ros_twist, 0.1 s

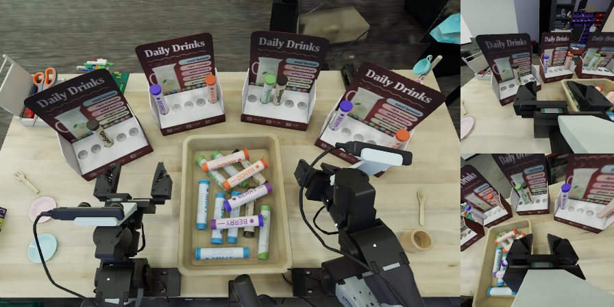R 273 -200 170, 84 9 -54, -6 -97 -25, 44. L 266 248 178, 100 0 -4, 0 -100 -1, 93. Camera -13 3 844, 43 1 -90, 0 -100 -2

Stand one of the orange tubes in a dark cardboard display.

right_twist: {linear: {x: 0.008, y: 0.061, z: 0.013}, angular: {x: 0.32, y: 0.55, z: -0.28}}
right_gripper: {position: 0.044}
left_twist: {linear: {x: 0.000, y: 0.000, z: 0.000}, angular: {x: 0.00, y: 0.00, z: 0.00}}
left_gripper: {position: 0.093}
